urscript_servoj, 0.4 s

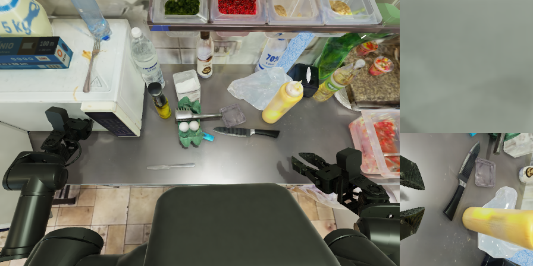R joints 50 -22 -43 -156 -23 61 35, 267 -341 142, 62 25 -74, 37 -93 0, 29. L joints 24 43 20 -109 35 24 -11, 488 452 112, 89 -11 -45, -17 -98 -10, 9. Camera 131 25 813, 32 -1 -95, 0 -100 1
servoj([0.8807, -0.3754, -0.7561, -2.7219, -0.4060, 1.0640, 0.6126]) # right
rq_move(178) # right
servoj([0.4205, 0.7489, 0.3555, -1.9041, 0.6173, 0.4200, -0.1963]) # left
rq_move(230) # left

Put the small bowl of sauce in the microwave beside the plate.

rq_move(175) # right
servoj([0.4115, 0.7482, 0.3442, -1.8873, 0.6119, 0.4049, -0.2004]) # left
rq_move(197) # left
